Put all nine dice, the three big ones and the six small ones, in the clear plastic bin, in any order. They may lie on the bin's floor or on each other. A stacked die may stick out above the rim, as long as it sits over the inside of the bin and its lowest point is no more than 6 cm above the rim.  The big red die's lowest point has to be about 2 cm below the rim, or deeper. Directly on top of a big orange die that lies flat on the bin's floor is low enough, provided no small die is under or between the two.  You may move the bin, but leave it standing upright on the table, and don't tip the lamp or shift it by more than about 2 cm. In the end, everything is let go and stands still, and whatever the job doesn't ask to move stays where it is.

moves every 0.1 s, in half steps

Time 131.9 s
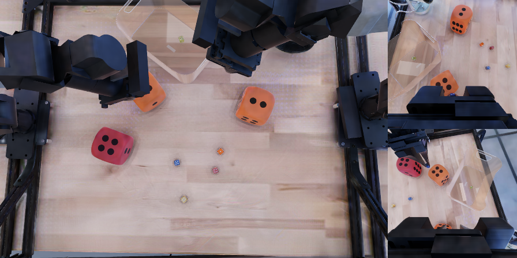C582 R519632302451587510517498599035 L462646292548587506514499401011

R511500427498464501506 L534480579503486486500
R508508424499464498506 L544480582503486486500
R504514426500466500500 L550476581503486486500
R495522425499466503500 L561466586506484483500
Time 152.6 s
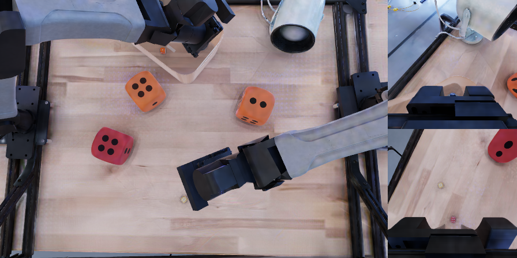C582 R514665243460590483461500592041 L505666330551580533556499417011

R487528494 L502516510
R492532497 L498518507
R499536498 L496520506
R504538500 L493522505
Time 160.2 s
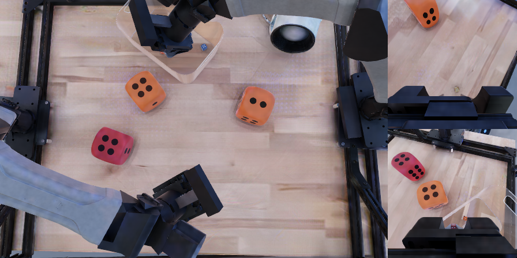C582 R482655318441579481467499594011 L489657229537591520552498415044

R473560513499498509500 L504536466500500506500
R482558509498498507500 L498530477
R488554507498498505500 L495524487
R491548505498498505500 L498520488
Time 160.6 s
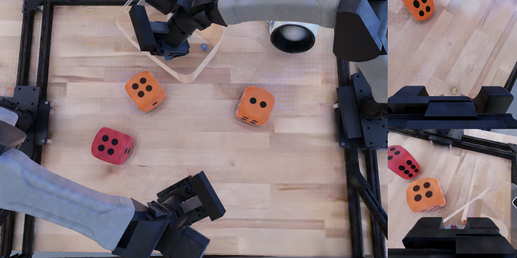C582 R479663319440578481467498594011 L490663225534591521553500415044

R491540505498498505500 L499518487
R493534505498498505500 L499520487
R493530505 L499524487
R495530504 L498526488
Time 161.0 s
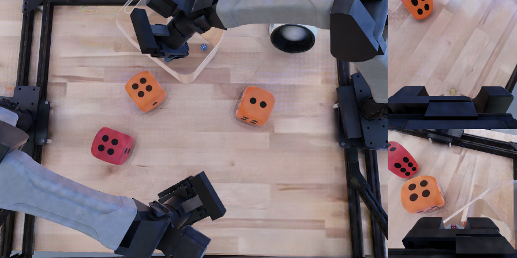C582 R478666319439577481467497594011 L491665225535591521553499415044

R498532505 L496530491
R500532504 L495526491
R500528504 L495522491
R499526503 L496516491
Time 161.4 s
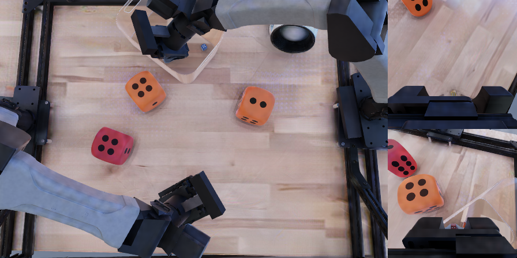C582 R478667320439577481467497594011 L490667225535591521553500415044

R499522503 L496512489
R499520503 L496512491
R501520502 L495512491
R501520502 L495512491
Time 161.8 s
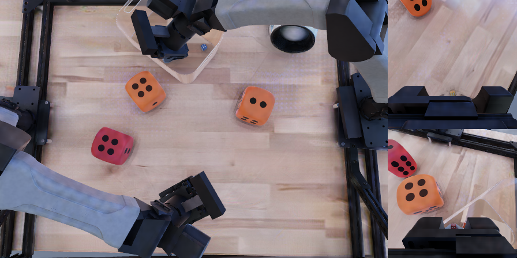C582 R478667320438576481467497594011 L491667225535591521553499415044

R501520502 L495510491
R501514502 L495508493
R500504500 L499502496
hold
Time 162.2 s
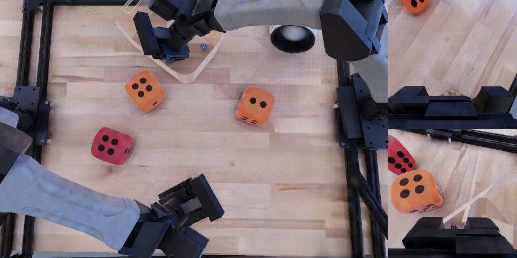C582 R479671320439576480467499594011 L490669224535591521552500415044

R497494499
R498494501
R500494500
R500494500
R500494500
R500494500
R500496500
R500494500
R500494500 L503500501
R500494500 L503502501
R500494500 L506506504
R500494500 L508510505
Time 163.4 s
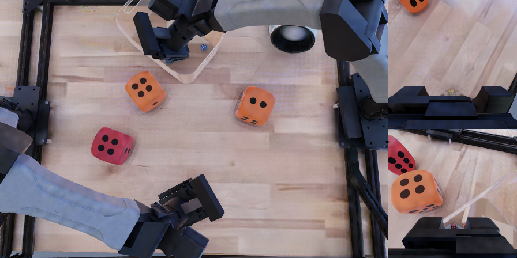C582 R478671320438576480467498594011 L490669224535592521552499415044

R500496500 L508512503
R500496500 L506514504
R500496500 L505512507
R500496500 L505510507
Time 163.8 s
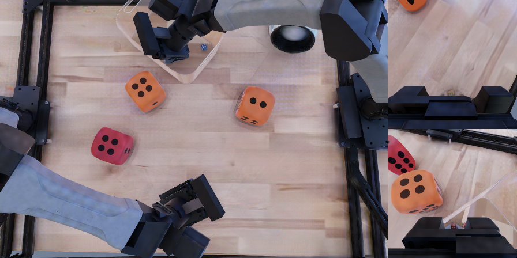C582 R478671320438576479467498594011 L491670223535592520552499415044

R500496500 L505506507
R500496500 L503508507
R500496500500500500514 L501508508503502501495
R500496500500500500514 L501508508503502501495
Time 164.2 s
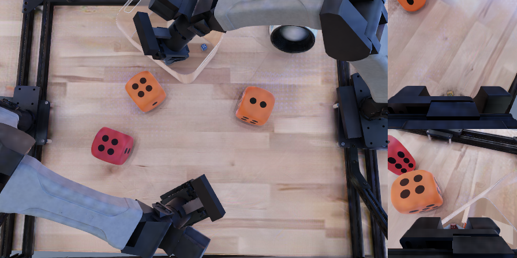C582 R478671320438576479467498594021 L491671223535591520552498415039

R500496500500500500510 L499506509503502501489
R500496500 L498504507503502501489
R500496500 L498504505503502501495
L499500503500502500489
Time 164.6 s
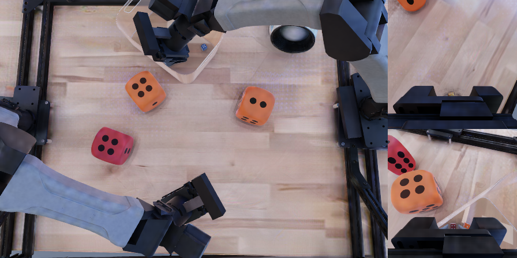C582 R478671320438576479467498594024 L491671224535591520552499415028

R500496500 L498500501500500500489
L498500501500500500489
hold
L500498500500500500495
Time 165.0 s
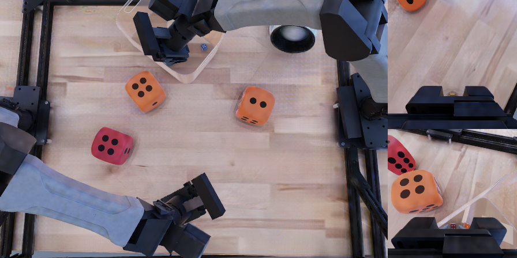C582 R478671320438576479467498594024 L491672224535591520552499414012

hold
hold
R498496501
R498494501 L500492500
R498490501 L500488500
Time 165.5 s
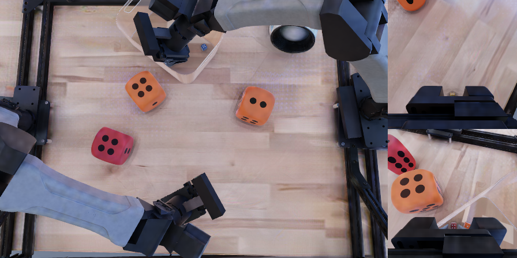C582 R479671320439576479467499594024 L491672224535591520552499414012

R501474502 L498460505
R501458502 L495434510
R504428505 L486396535500496500495
R503404507 L477358558501496497505
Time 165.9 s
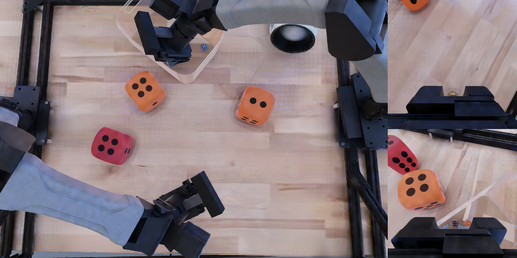C582 R481668319441578479467501594024 L489669227532592522552502415011

R495414508503500507500 L486364548498496494500
R497408510503500507500 L476366567499496492500
R505410509 L459388584500494496500
R519418506500502500500 L444418600505494502500
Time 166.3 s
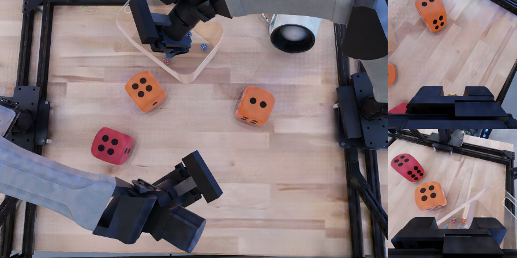C582 R480655320439576480466498594024 L488652237536591522556498417011

R527420505500504500500 L447432603505494502500
R533424502501506502500 L455444594504496499500
R525444503501506502500 L465456560
R538454498498510501500 L473464557501500497500
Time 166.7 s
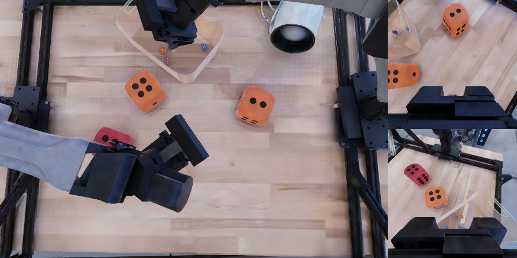C582 R483642319436574481467496594024 L481647251533591526559501419011

R555466494497514497500 L479468562500498494500
R571468490495518493500 L475472576500498494500
R574462491497522497500 L481468586498496490500
R574458493500526500500 L493464584499496485500
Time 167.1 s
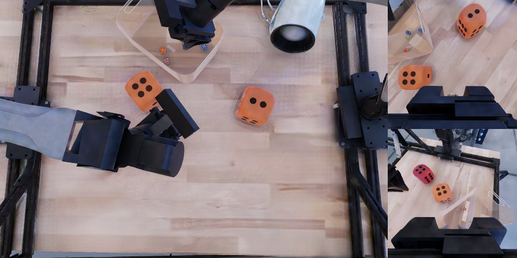C582 R492636317437575482470498596024 L477648263530591528562504421011

R573462494500526500500 L498464578499498485500
R566474494501528502500 L501466577499500485500
R561486492501530504500 L502468578499500485500
R560496490499530503500 L503470576499500487500
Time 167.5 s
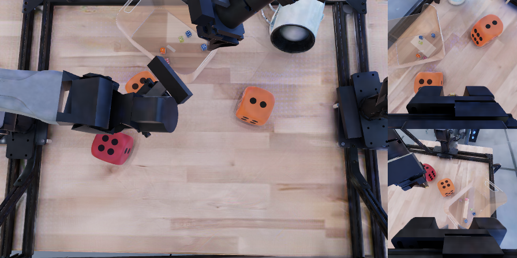C582 R508630313436576489481499598024 L474647279530591529566503425011

R556500485500530504500 L506470577501500487500
R549500483500528506500 L510470577501500487500
R548502480502528506500 L510470577501500487500
R543502473502528506500 L513470580501500487500
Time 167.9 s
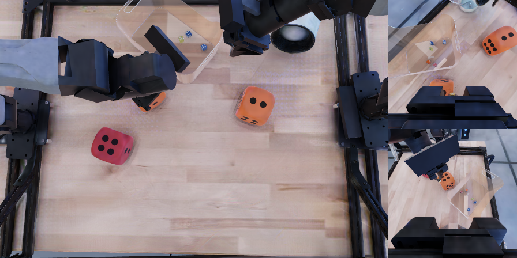C582 R520629309435576496493499600024 L474647293530590531569502428011

R542502471503528507500 L518470581503500486500
R542504471500528506500 L519472578504500488500
R544504470500528506500 L526472580504500488500
R542504469500530506500 L533474582504502488500
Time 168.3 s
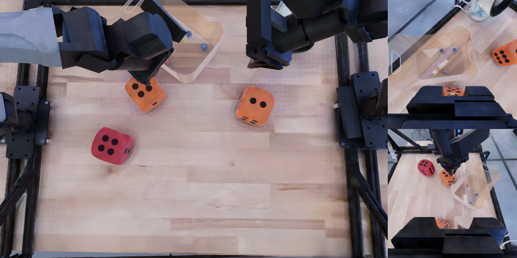C582 R530629302433575502502499600024 L474646306530589533572501430011

R542506465500530506500 L542474582504500488500
R543508462500530504500 L547476585505500490500
R543508462500532504500 L547476585505500490500
R545510461499532503500 L547476585505500490500
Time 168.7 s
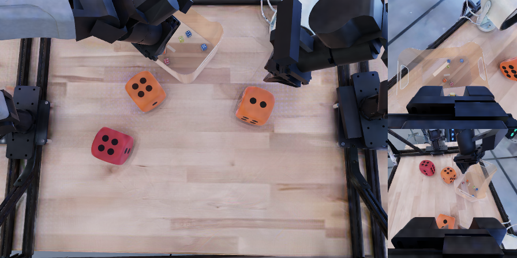C582 R538627294431572509511498599024 L478646320531589535574501433011

R549518460497532499500 L545478585505500490500
R553524460497534497500 L546480587503498492500
R557532459498534494500 L548484587503498492500
R543530477497530493500 L537484559503500492500
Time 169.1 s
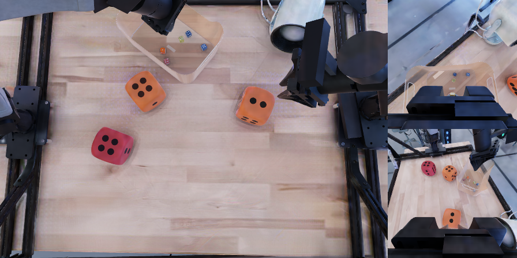C582 R545628285430570514519500598024 L483646334532587538576500435011

R539542483497528493500 L527500550
R535554485500528494500 L530514551503500497500
R538564477500526494500 L539522562
R529568480500522496500 L535542559504498494500
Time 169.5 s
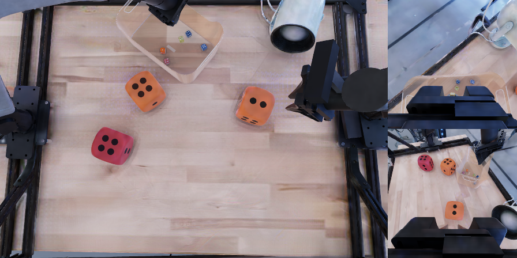C582 R551633281433572518525500597024 L486650341531588537577500436011

R517568494500522500500 L529550547503500492500
R507566502501520502500 L527548532505500492500
R494542500500514504500 L524532519503502492500
R482526498499512509500 L518534508502502495500
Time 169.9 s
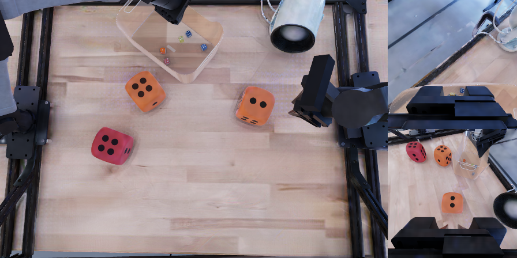C582 R556643281438575523531497595024 L488659347531587539578500437011

R476520498498508511500 L513534506
R480526497499508509500 L510538505
R487528499500506504500 L508538503
R485524499500506504500 L508532503
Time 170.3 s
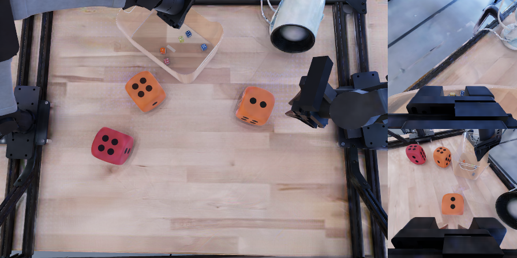C582 R555645280436573523533499595024 L488665347532587539577500437011

R484522497500506504500 L508524503
R487522499 L508514503
R489520500 L508514503
R489520500 L507518502
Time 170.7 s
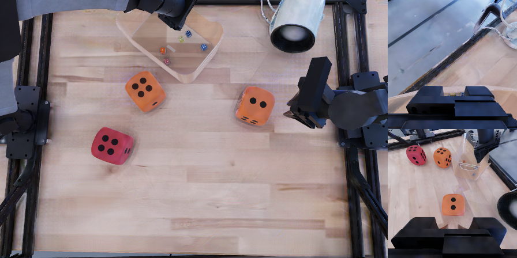C582 R554646280435572523533500594024 L489667347532586539577500437011

R491520499 L505522502
R491520499 L502522499
R492520501 L502516499
R494518500 L503508501
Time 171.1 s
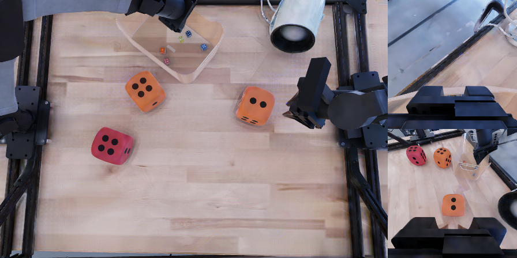C582 R554647280435572523533500594024 L489669347532586539577500437011

R494518500 L505504502
R494518500 L505504502
R494514500 L503504501
R496506500
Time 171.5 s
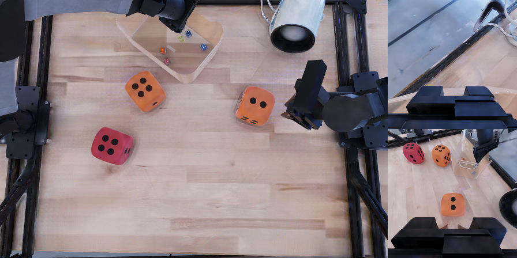C582 R554649280436573524535499594024 L489670347533586539577500436011

R496500500
hold
hold
hold
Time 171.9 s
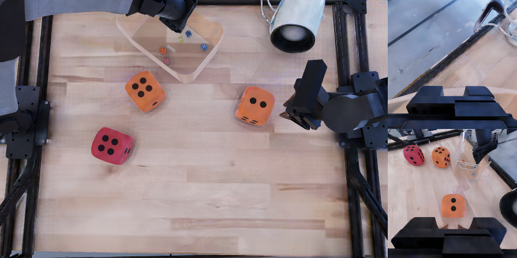C582 R553649280435572525535500594024 L489670347533586539577500436011

hold
L500500500500500500514
L502498499500500500514
L502498499500500500510
hold
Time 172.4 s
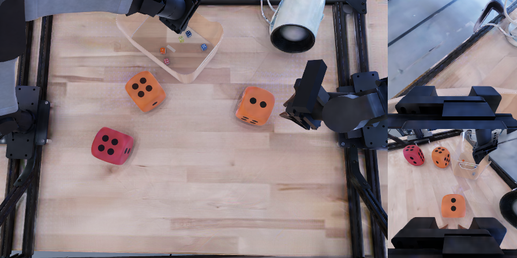C582 R553649280435572525535500594024 L489670347533586539577499436025

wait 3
L500494500
L500488500
L498462490502502499500
L498436484502506499500
L504396449503522497500
L509356422504536494500
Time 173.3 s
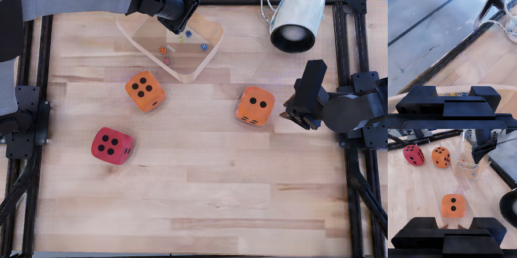C582 R553649280435572525535500594024 L488667345532587537575501434025

L524328388507552489500
L532326366508564486500
L534346354507572489500
L531368356504576494500
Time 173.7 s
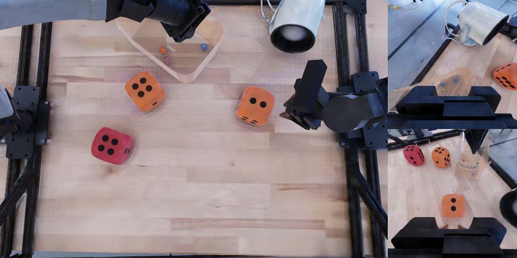C582 R553649280435572525535500594024 L497645328550582528551499414025

L542396362504580494500
L553414364504582494500
L567462372503584492500
L582510377502586493500
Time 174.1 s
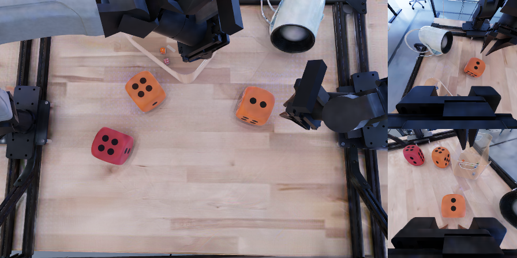C582 R553649280435572525535500594024 L509633309563577508513499401025

L587570390500582496500
L590606404499578498500
L574584425499562496500
L567540445499548487500
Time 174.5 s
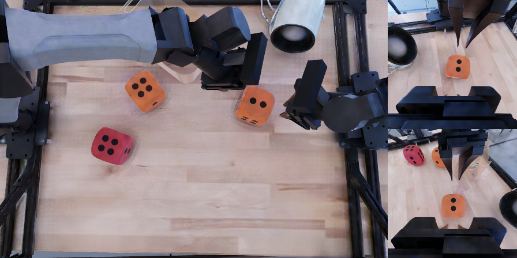C582 R553649280435572525535500594024 L521652296557580484478496403025

L547490467502530482500
L535464480502518482500
L525462488503512484500
L519472488502508489500
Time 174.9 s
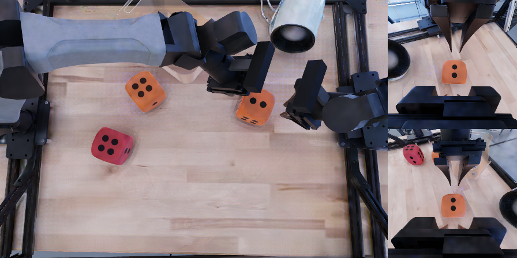C582 R553649280435572525535499594024 L525652295559577478469497405025

L513480489502506493500
L512482491502504493500
L510482492500502496500
L506486493
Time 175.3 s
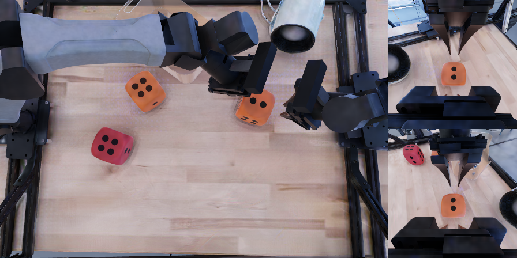C582 R553649280435572525535499594024 L526650294561576478468498405025

L502490495
L499496498
L496502500
L496500500
L496500501
L496500500
L496502501
hold
L496502501
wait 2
R499508498 L496510500
R499516498 L495516498
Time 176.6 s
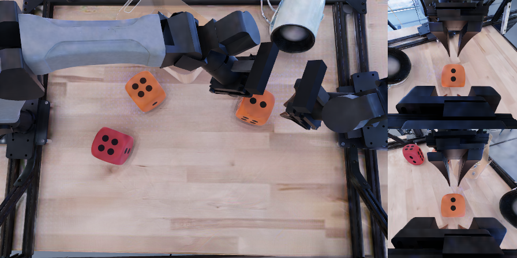C582 R553649280435572525535499594024 L527649293561576478467499406025

R497542499 L495544498
R490560497 L495572498
R481560496 L499580498
R471544496497498510500 L507572497
